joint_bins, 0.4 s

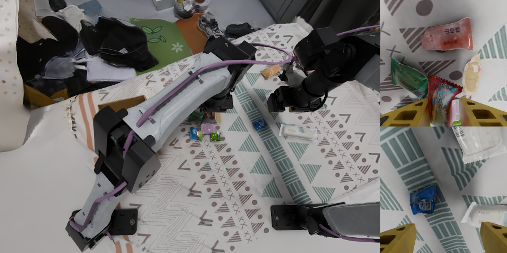R joints 10 104 84 -70 0 10, 328 -253 96, -1 0 -100, 0 -100 0, 57. L joints -45 142 134 -81 0 -45, 343 -29 67, 1 -1 -100, 0 -100 1, 25. Camera 138 48 551, 29 -1 -96, -2 -100 1

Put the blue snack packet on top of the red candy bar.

128 128 128 128 128 128 170 127 132 117 140 127 127 61
